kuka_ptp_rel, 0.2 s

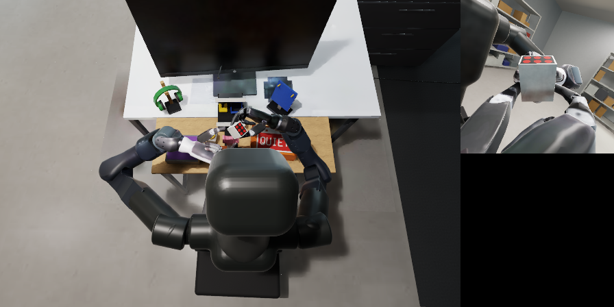R joints -42 -24 21 -9 42 2 33, 330 8 350, -66 75 7, 69 57 44, 43, tips 16 88 173, 17 146 187, 0 92 117, -19 97 119, -36 103 117. L joints -52 55 -38 -31 138 11 52, 300 36 361, 43 -82 38, -68 -57 -47, 55, tips -5 85 166, -4 155 177, 10 97 113, 24 100 112, 41 104 109. Camera -16 19 1138, 31 1 -95, 0 -100 -1

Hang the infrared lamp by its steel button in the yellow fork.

R: GRIP(0.0)
L: PTP_REL {A1 1.95, A2 -0.08, A3 2.45, A4 -0.21, A5 -0.03, A6 -0.25, A7 1.81}
L: GRIP(60.8)
